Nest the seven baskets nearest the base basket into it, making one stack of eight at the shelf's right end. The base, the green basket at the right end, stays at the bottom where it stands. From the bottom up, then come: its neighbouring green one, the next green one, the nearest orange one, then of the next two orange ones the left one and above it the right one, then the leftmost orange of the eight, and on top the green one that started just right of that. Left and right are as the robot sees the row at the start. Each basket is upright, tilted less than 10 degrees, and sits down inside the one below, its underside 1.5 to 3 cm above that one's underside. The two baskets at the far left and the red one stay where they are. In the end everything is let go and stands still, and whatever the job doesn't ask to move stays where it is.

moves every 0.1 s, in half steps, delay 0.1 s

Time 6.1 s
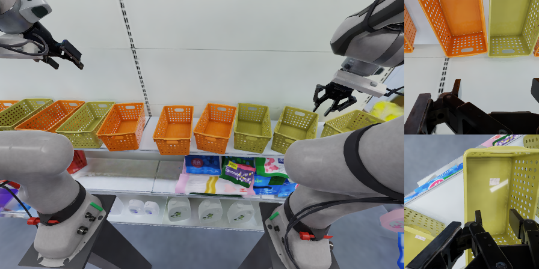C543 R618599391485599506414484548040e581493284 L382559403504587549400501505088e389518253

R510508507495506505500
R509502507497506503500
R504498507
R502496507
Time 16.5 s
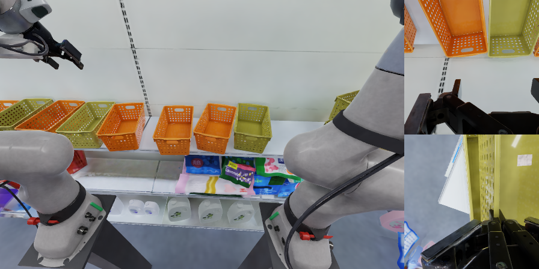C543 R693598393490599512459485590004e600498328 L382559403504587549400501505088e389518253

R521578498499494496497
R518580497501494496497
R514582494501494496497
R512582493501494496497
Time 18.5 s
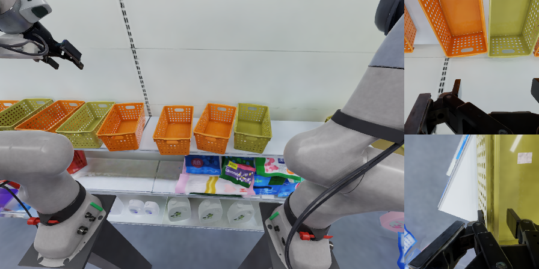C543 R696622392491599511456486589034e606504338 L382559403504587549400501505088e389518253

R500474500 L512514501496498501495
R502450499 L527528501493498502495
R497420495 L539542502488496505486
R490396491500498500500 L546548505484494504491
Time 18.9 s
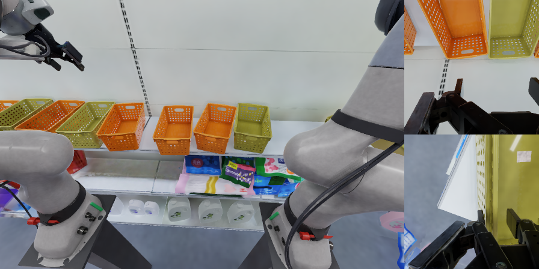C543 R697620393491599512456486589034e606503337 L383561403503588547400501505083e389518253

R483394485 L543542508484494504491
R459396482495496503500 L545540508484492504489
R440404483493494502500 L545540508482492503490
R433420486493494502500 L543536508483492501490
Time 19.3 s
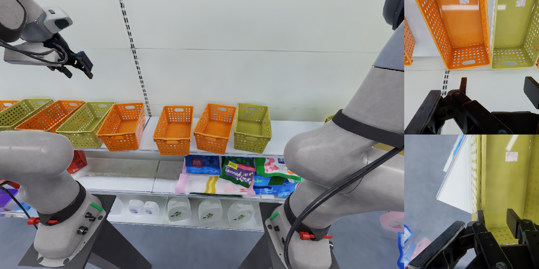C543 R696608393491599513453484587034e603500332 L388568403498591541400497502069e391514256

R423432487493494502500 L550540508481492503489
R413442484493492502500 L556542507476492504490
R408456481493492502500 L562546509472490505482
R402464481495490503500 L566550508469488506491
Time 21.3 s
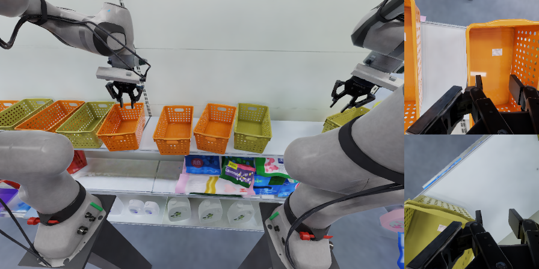C543 R637597397482598506422482560039e584491301 L419601405482598493402481491040e398492302

R408496487499482496500 L499494502
R425496487498486493500
R423496487500486494500
R421496486500486494500 L497502503
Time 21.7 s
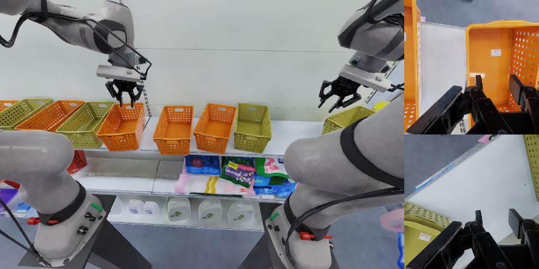C543 R625598398481598505417481552039e583491296 L419600405481598492402480490040e399492302

R410498487499482496500 L498502501
R427496488499486496500
R422496489499488496500
R420496490501488496500
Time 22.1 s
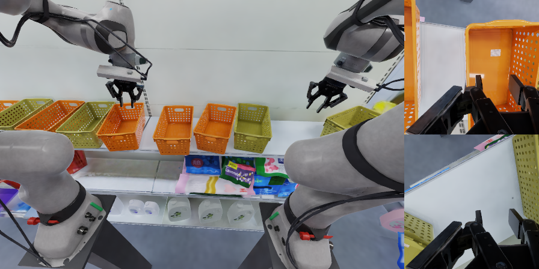C543 R613599398480598502412481544039e581492293 L418600405481598492403480490040e399492303

R407496493501486496500
R423494493501490496500
R417494493501492498500
R415494493502492499500
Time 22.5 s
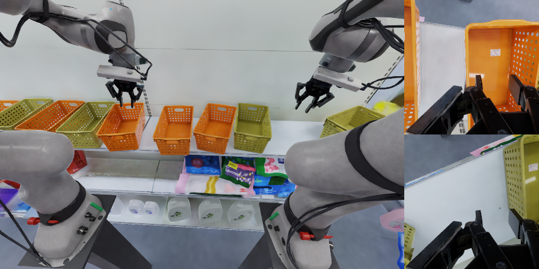C543 R603600399481598500408482536039e581492291 L418600405481598492403480490040e399492303

R402496494502490501500
R419494494502492501500
R421494493502494501500
R429494493502496501500
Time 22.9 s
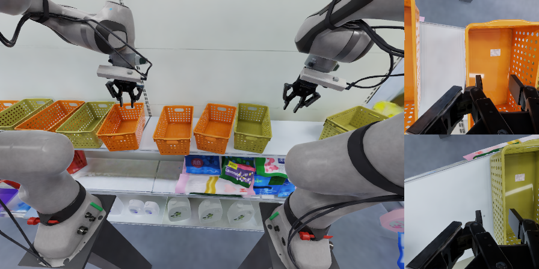C543 R590600399481598499406482528039e580492290 L418600405481598492403480490040e399492303

R431494493502498501500
R436494492502498499500
R444494493
R453492491502500501500
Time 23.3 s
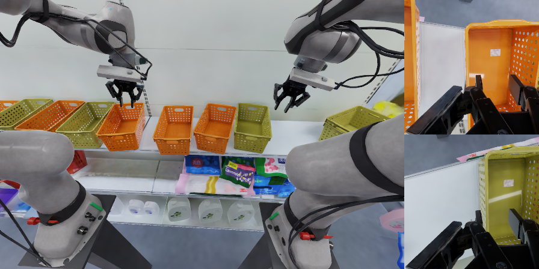C543 R582601400481598498405482524039e580492290 L418600405481598492403480490040e399492303

R468492489
R472490488
R474490491
R472490490
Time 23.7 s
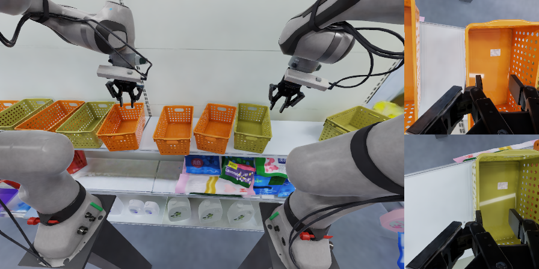C543 R577601400481598498404482522039e580492290 L418600405481598492403480490040e399492303

R469492491501504498500
R470492489
R474492491
R480492490
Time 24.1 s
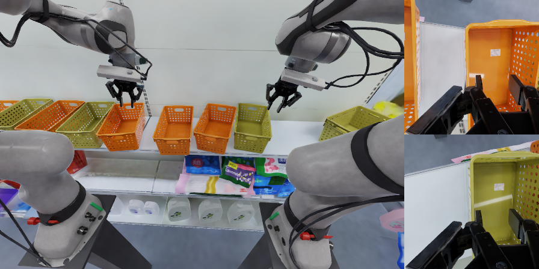C543 R574601400481598498404482521039e580492290 L418600405481598492403480490040e399492303

R486492490
R488492490
R490492491
R490492491
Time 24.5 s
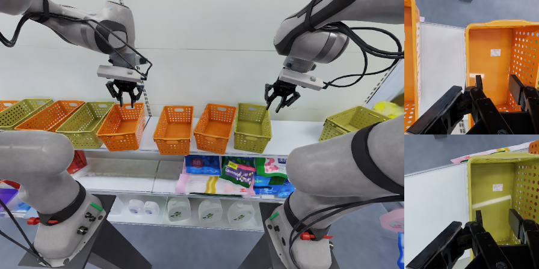C543 R573601400481598498404482522039e580492290 L419600405481598492403480490040e399492303

R494492492
R500496494
R503498497
R504500499
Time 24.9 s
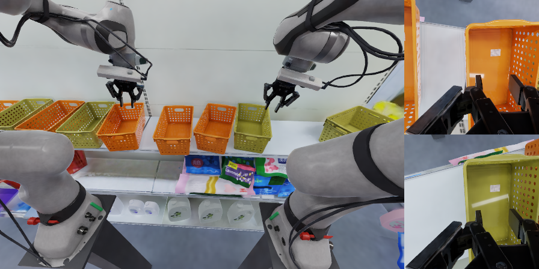C543 R571600399481598499404482523039e580492288 L419600405481598492403480490040e399492303

R504502501
R506502502
R506502502
R506502502
R504502501
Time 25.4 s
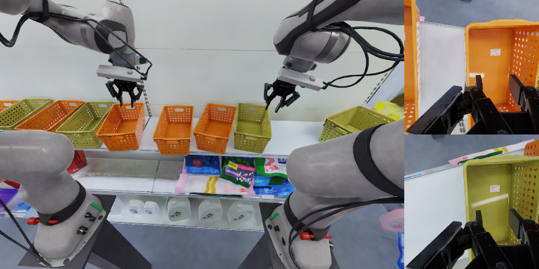C543 R572600399481598499405482524039e580493287 L419600405481598492403480490040e399492303

R504502501
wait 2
R512514516 L504512516
R523524529 L509524534
R533538545 L515538552
R539550554 L522554569
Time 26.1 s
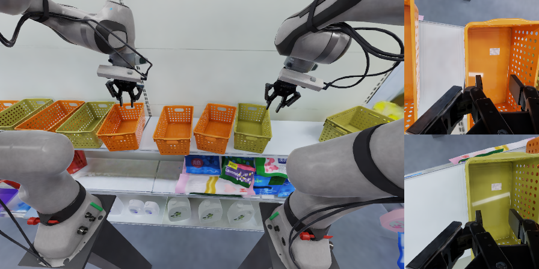C543 R573601400481598500405482525039e580492289 L418600406480598493403479489040e399492304

R539560561 L527566576
R538564565498494499500 L529574581
R531570561 L526580578495500496500
R524572556 L523584573495498495500
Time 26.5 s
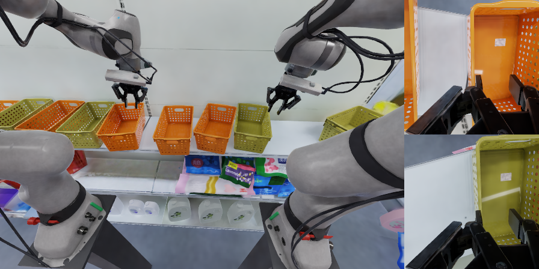C543 R578607405482598500405482525039e581491297 L419605412479598494403478490040e398491312

R510576544 L517588559497498495500
R500578537 L510592546
R488578528498498506500 L504590532
R483578522498498506500 L500588521
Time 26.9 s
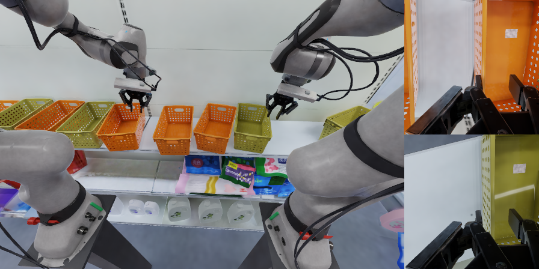C543 R581619410484599499404484524039e580491310 L420617419479598493403479489040e398492327

R485564517498498506500 L500574515
R488552513 L499564510
R490534512 L499548510
R490522512 L499536510
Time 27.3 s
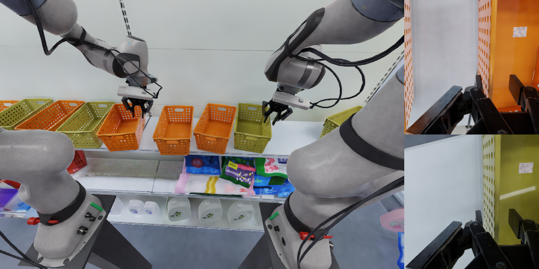C543 R580628411484599498404485524039e580492318 L420626420479598493403479490040e397493334

R493512510502500507461 L501526511499500498460
R493508510502500507461 L501522511499500498460
R493508510503500505462 L501520511499500496460
R493508509501498504477 L503520511499498496476
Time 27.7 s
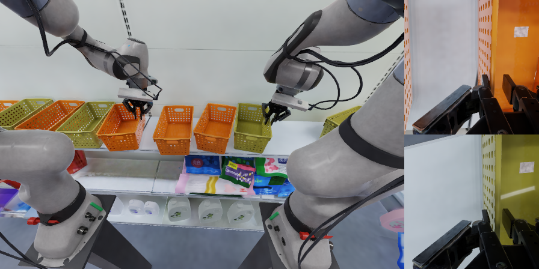C543 R580629412483599498404484524016e580492320 L420627420479598493403478490016e397494335

R493508509501498504493 L503520511499498496492
R496510505 L502520509
R498508506 L504520507
R499508504 L505518505
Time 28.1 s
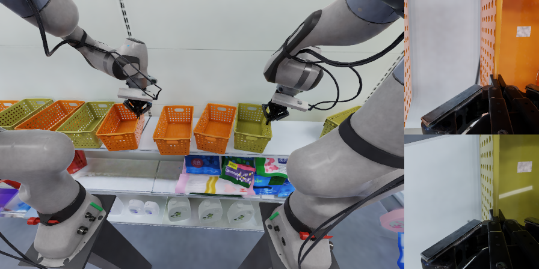C543 R579629412482598499404482524004e580492320 L419628421480598493403479489003e397494335

R499508504 L505518504
R499506502 L506518502
R501506502 L506518502
R501506502 L506518502
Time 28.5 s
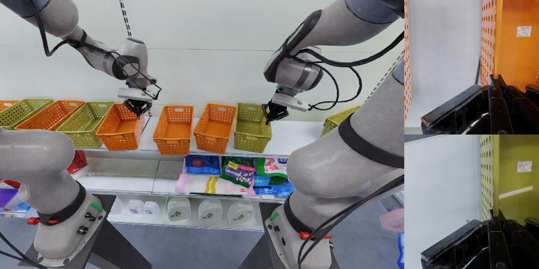C543 R579629412481598499404482523004e580492320 L419628421480598493403479489003e397494335

R500486494 L507496496
R498466485 L509472490
R516440473498504499497 L528434483497502497497
R533412464498508499497 L549394474497504497497
R569386453501516498497 L574360467498510499497
R566396456501516498497 L562376470500510500497
R582390450501520496497 L572372464500512500497
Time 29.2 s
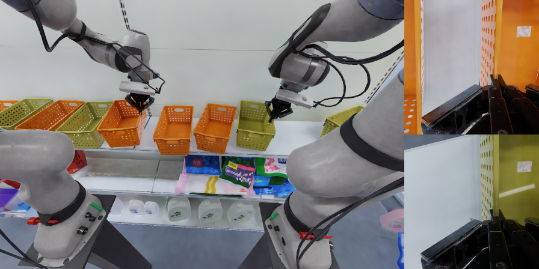C543 R583623411480598499405481525004e581492315 L425618420480598493403480490003e398493330

R595392443499526496497 L575382461499512498497
R610390439500532494497 L584382461497514497497
R610394441500534494497 L578402466495514495497
R601400443500532494497 L571420468495512495497
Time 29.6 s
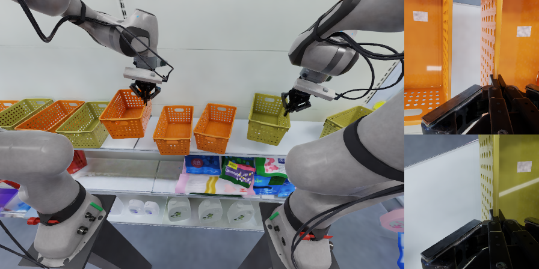C543 R596611407480598502409481536004e582491304 L436604417479598495402479494003e400492322

R588410446497530495497 L561440469495510495497
R581416448498530493497 L563450468495510496497
R582418450496532493497 L570452465495510496497
R562434457496524493497 L559460469495508496497
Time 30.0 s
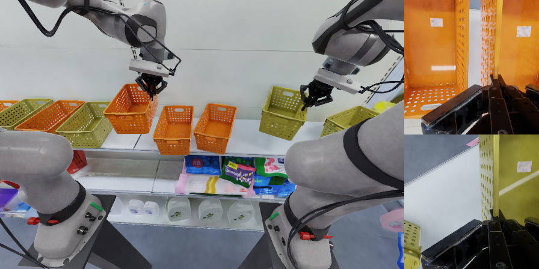C543 R608602403480598505413481546004e582491296 L443598416479598496402479498003e400492320

R564438458496524493497 L571464468495508496497
R570440457496526493497 L582468467495508496497
R581438454496530493497 L599470463493510496497
R569442455497526495497 L588474466493508496497
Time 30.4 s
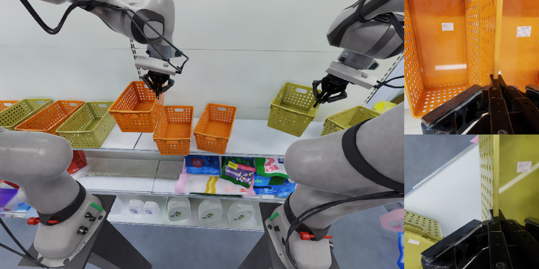C543 R619596400482598507419482556004e581492293 L452594413479598498402479504003e401492320

R575446454497528495497 L592480468493508496497
R579450456495530495497 L593484470492508498497
R588452454496532493497 L602486470492508498497
R571458460493526494497 L584486474492506500497
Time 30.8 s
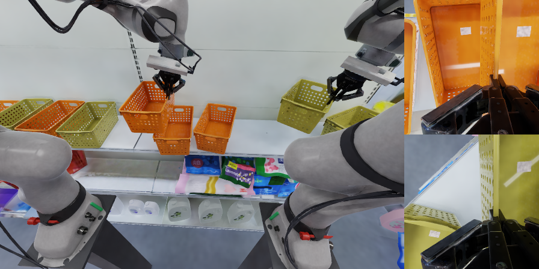C543 R629591398483598509427481565004e581492293 L465593410481598499402481508003e403492323

R577464461493526494497 L585486478494508500497
R582470465493528494497 L587486479496510501497
R596476467491530493497 L596484477496512501497
R583480469491526493497 L581484479495508503497
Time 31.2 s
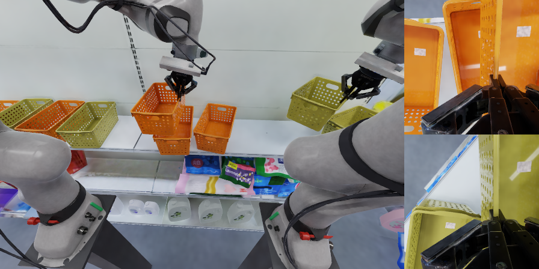C543 R639588395485598512434481573004e582492293 L477593407482598499402482512003e405493328

R589484473491526495497 L583484477495508503497
R592486476491526495497 L587486479495508503497
R600484476491528495497 L596486477495510503497
R583484479493524496497 L581486479495508503497
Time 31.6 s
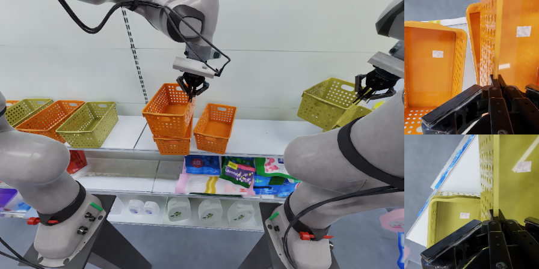C543 R651588393487598513442482579004e584491297 L488593404482598499403482516003e408495335

R584484482493522496497 L585486478495508503497
R585482484495522496497 L587484479495508503497
R596482485495522496497 L596484477497510503497
R578482487496520499497 L581484477498508501497
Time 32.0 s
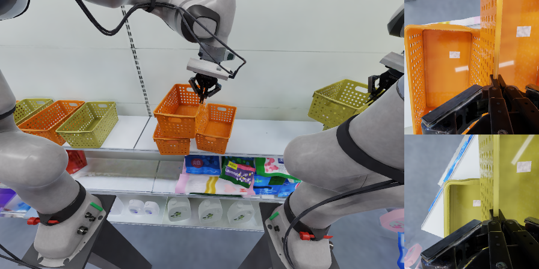C543 R661588392489599512447484583004e586491302 L499593402482598500404482520003e412498341

R568482488498516499497 L579484478496506501497
R555482490498512501497 L572484481495506503497
R540480490498508501497 L554482486497504503497
R526480489 L552482485497504503497
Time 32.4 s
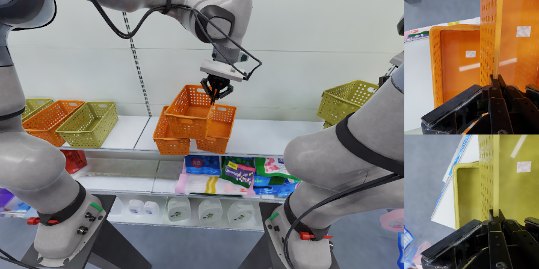C543 R673588392492599512454486587004e590492309 L511593400482598500404483523003e417503347

R512478487 L548484484
R504478485 L546484486
R502476484 L542482485
R500476484 L530482488
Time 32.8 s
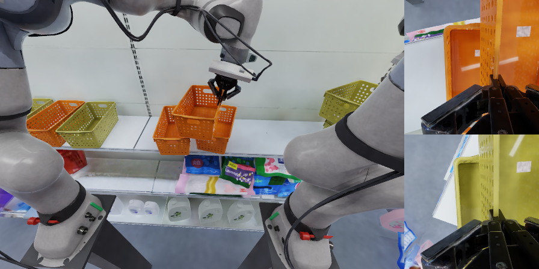C543 R675588393492599511454487588004e591492311 L518593398483598500404483524003e421506350

R502478484 L524482490497504503497
R499484489 L521482491
R496490493 L521482491
R493496496 L522484489
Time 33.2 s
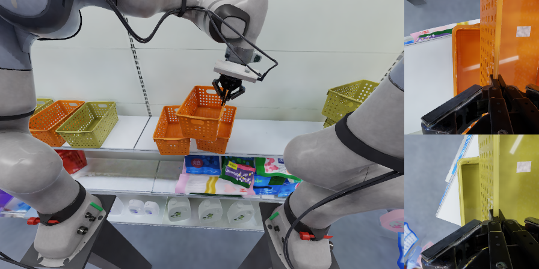C543 R676586391491599510456487589004e591492311 L521593398483599499405483525003e424508352

R492498498 L524484488
R492498498 L520484489
R492498498 L513484491
R492500498 L508482492
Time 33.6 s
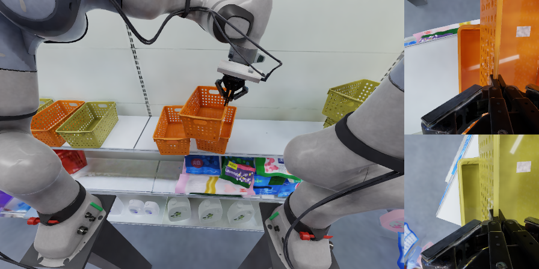C543 R676586391491599511456486589004e591492310 L524593397483599499405484526003e425510353

R494502498 L504482493
R494504498 L502482492
R498504499 L502482492
L502484492
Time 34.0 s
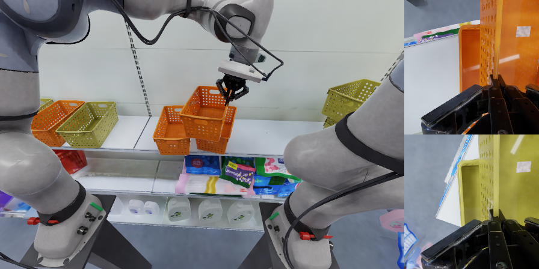C543 R675585390490599511456486588004e590492310 L524593397482598499405483525003e426510353

L504490495
R503500503 L502496499
R503500503
R503500503 L499504502
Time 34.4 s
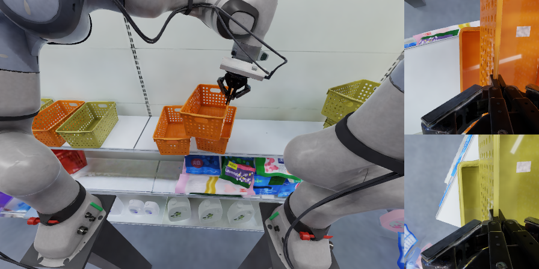C543 R675586390490599511455486588004e590492309 L525590396481598499405482526003e427511352

R503500503
R503500503
hold
hold
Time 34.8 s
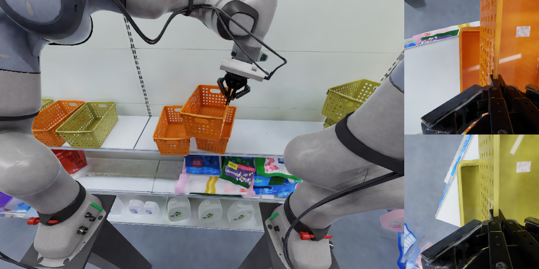C543 R675586391491599511455486588004e590492309 L525591396481598499405482526003e427511353

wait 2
R520502502 L510498515
R541502503 L522496531502502501497
R563504505 L537500546504504501497
R583508507500504500497 L550506553
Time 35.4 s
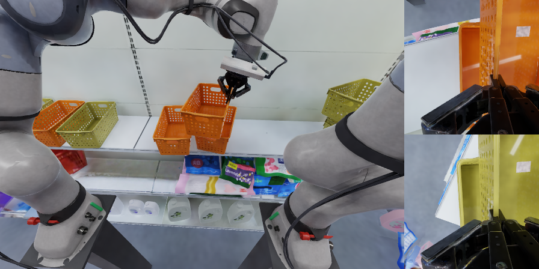C543 R676585391491599512455486588004e591492310 L526590399481598501405481525003e429512353

R592520511 L555520555502506501497
R596532512 L557530555500506500497
R582554512 L548548544
R567568512 L536560533496504499497
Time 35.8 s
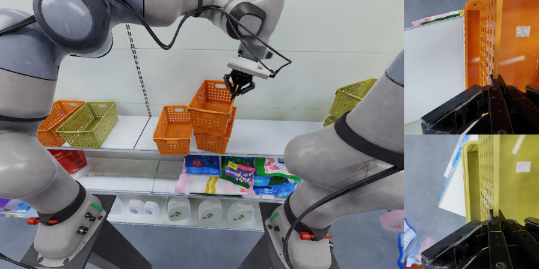C543 R686586390492599513456485589004e594493316 L532592407481598504406480526003e435520357

R547580509 L522570519494504500497
R531584507 L513572512494504500497
R524582503 L510574507496504499497
R517584499 L510574507499504498497
